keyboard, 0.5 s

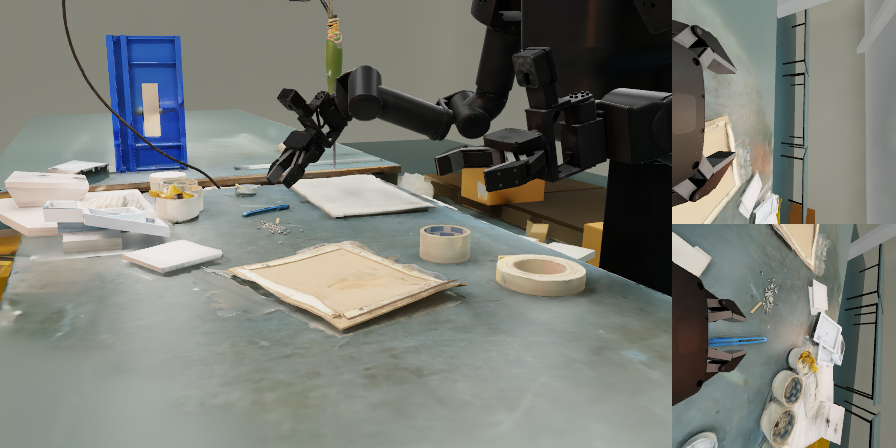R -126 272 1499, -54 69 -48, -67 -1 74, 46. L 145 151 846, -90 24 -37, -38 -1 93, 107. Camera 346, 0 24 97, 100 0 0

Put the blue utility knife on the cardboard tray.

R> a3 f14 w6 q1 l1 x10 L> d20 r4 s35 q5
